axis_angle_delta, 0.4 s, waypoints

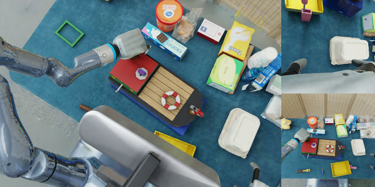R 312 -378 149, 31 46 -83, 91 11 40, 97, tips -21 77 139, -27 160 136, -31 81 85, -49 78 81, -63 79 64. L 447 214 222, -3 -4 -100, 83 -56 0, 53, tips 20 91 128, 36 136 137, 29 80 71, 47 78 67, 63 84 55. Camera 216 14 1083, 14 10 -99, 58 -82 0

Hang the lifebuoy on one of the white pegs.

left position: -1.1 -3.4 3.4; rotation: 0.64 0.65 0.41 9.2; gripper: 6.5; thumb: 0.0 -0.1 0.1; index: 0.0 0.1 0.0
